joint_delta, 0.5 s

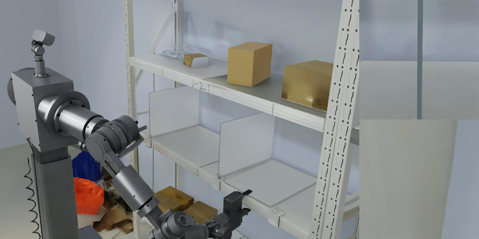R joints 99 -37 -108 -61 40 -21 101, 711 -610 -43, 98 17 1, 1 0 -100, 94. L joints 70 77 -30 -79 80 72 -98, 618 224 104, 98 1 18, 1 -100 0, 96. Torso joints 68. Base. Camera -504 -1736 961, 55 76 -34, 81 -59 0

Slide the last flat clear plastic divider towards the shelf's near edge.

R450498533472516492476499 L500500500500500500500501 B500500502
